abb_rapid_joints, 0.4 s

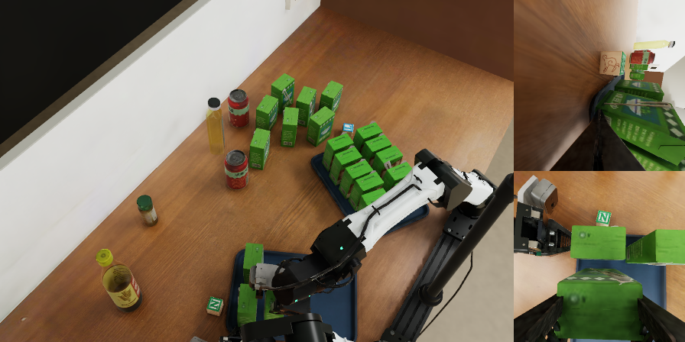R joints 67 136 121 -49 18 33, 262 257 105, 42 25 -87, 52 -86 0, 55. L joints 44 128 64 -50 60 28, 300 339 19, 46 -76 -46, 23 -40 89, 0. Camera 78 580 1101, 33 -47 -82, -82 -58 0
T_ROB_R: MoveAbsJ [67.4,136.1,121.3,-49.1,18.2,32.6], vmax, fine, tool0;
T_ROB_R: g_MoveTo 55.0;
T_ROB_L: MoveAbsJ [43.8,127.6,63.6,-49.6,59.6,27.9], vmax, fine, tool0;
T_ROB_L: g_MoveTo 0.0;

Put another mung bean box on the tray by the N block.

T_ROB_R: MoveAbsJ [66.9,138.0,120.9,-45.4,20.4,33.7], vmax, fine, tool0;
T_ROB_R: g_MoveTo 33.4;
T_ROB_L: MoveAbsJ [43.8,128.2,62.7,-48.0,54.1,27.5], vmax, fine, tool0;
